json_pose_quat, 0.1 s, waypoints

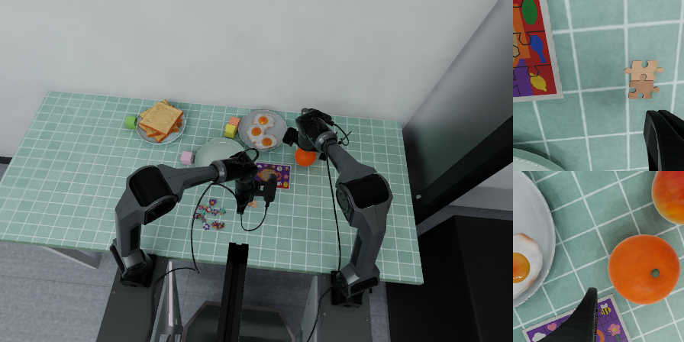R 404 -168 101, 23 -10 -97, -40 -92 0, 99. L 232 15 39, 2 0 -100, -99 10 -2, 0. Camera -153 -37 979, 46 3 -89, 9 -100 2
{"right": {"position": [0.404, -0.168, 0.101], "rotation": [0.026, 0.971, -0.201, 0.124], "gripper": 0.099}, "left": {"position": [0.232, 0.015, 0.039], "rotation": [0.005, -0.669, 0.743, -0.007], "gripper": 0.000}}

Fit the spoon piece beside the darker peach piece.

{"right": {"position": [0.403, -0.169, 0.101], "rotation": [0.025, 0.971, -0.206, 0.121], "gripper": 0.100}, "left": {"position": [0.227, 0.016, 0.044], "rotation": [0.002, -0.669, 0.743, -0.007]}}
